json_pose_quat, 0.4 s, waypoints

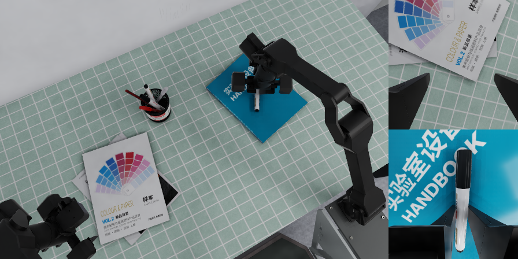R 462 -245 30, 0 0 -100, -53 -85 0, 13. L 339 405 117, -4 -30 -95, -97 -22 11, 86. Camera 230 121 908, 24 -13 -96, -49 -87 -1
{"right": {"position": [0.462, -0.245, 0.030], "rotation": [0.001, 0.961, -0.278, -0.002], "gripper": 0.013}, "left": {"position": [0.339, 0.405, 0.117], "rotation": [0.132, 0.777, -0.610, 0.080], "gripper": 0.086}}

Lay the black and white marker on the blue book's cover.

{"right": {"position": [0.462, -0.245, 0.024], "rotation": [0.001, 0.960, -0.279, -0.003], "gripper": 0.007}, "left": {"rotation": [0.133, 0.777, -0.610, 0.080]}}
